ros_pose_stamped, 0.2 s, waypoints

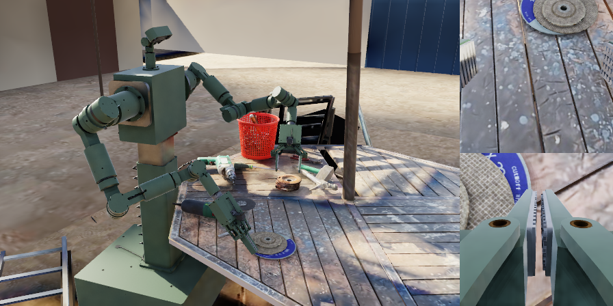R 577 -378 34, 65 -13 -75, -20 -98 0, 3. L 614 -20 194, 13 -75 -65, -99 -17 -1, 83. Camera 937 -1618 861, -32 88 -34, 94 34 0
right_pose: {position: {x: 0.5773, y: -0.3779, z: 0.0340}, orientation: {x: 0.931, y: -0.095, z: 0.350, w: 0.036}}
right_gripper: {position: 0.0031}
left_pose: {position: {x: 0.6143, y: -0.0197, z: 0.1939}, orientation: {x: 0.693, y: -0.585, z: 0.324, w: 0.269}}
left_gripper: {position: 0.0830}

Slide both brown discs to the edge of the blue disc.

right_pose: {position: {x: 0.5741, y: -0.3842, z: 0.0261}, orientation: {x: 0.931, y: -0.095, z: 0.349, w: 0.036}}
right_gripper: {position: 0.0034}
left_gripper: {position: 0.0852}
